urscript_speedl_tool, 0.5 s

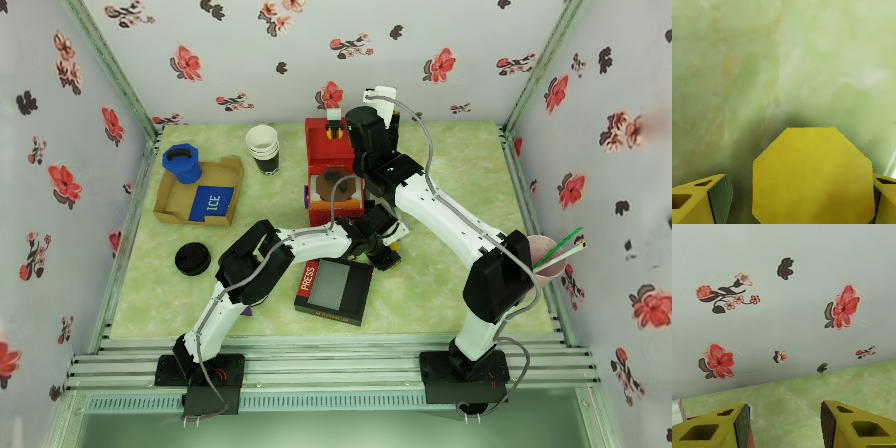R 89 631 634, 18 22 96, 98 0 -19, 35. L 129 970 468, 46 84 27, 51 0 -86, 64. Camera 985, -1 87 49, 100 1 0

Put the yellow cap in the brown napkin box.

speedl(in_tool([0.000, 0.000, 0.000, 0.00, 0.00, 0.00]), a=5) # right
rq_move(157) # right
speedl(in_tool([0.001, -0.001, 0.000, 0.00, 0.00, 0.00]), a=5) # left
rq_move(81) # left
